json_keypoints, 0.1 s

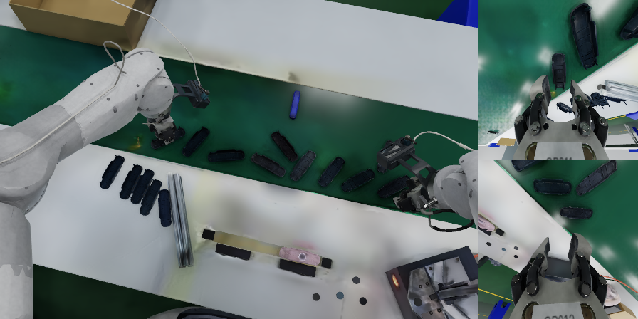R 480 -301 100, 18 18 -97, 71 -71 1, 37. L 537 257 31, -1 0 -100, -74 -67 1, 38. Camera 135 -21 975, 37 9 -92, 23 -97 0
{"right": {"points": [457.7, -321.9, 216.5, 459.8, -280.6, 100.3, 499.9, -320.8, 100.6]}, "left": {"points": [537.7, 257.7, 150.9, 515.1, 238.0, 31.1, 558.6, 276.9, 30.7]}}

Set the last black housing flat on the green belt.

{"right": {"points": [457.7, -322.1, 216.5, 459.8, -280.6, 100.4, 499.9, -320.7, 100.6]}, "left": {"points": [539.2, 257.4, 197.0, 517.5, 236.9, 77.1, 561.6, 276.3, 76.9]}}
